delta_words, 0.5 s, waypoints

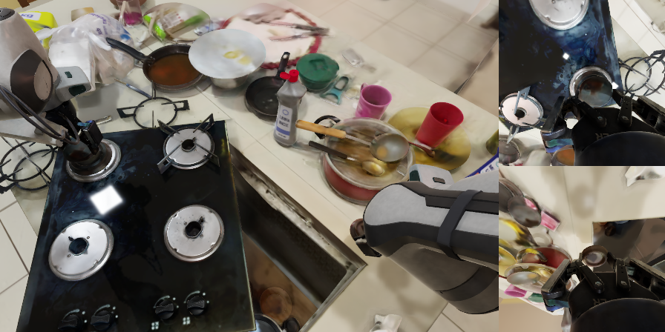R 252 641 254, -22 94 25, -77 -1 -64, 61. L -415 630 465, -3 100 -2, -98 -3 17, 79. Camera 748, 0 84 55, 100 0 0

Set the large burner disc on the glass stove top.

R left 73 up 8 near 4 tipaway 1 ccw 1 close 12 L right 4 down 26 away 14 tipaway 1 cw 1 tipright 2 close 14
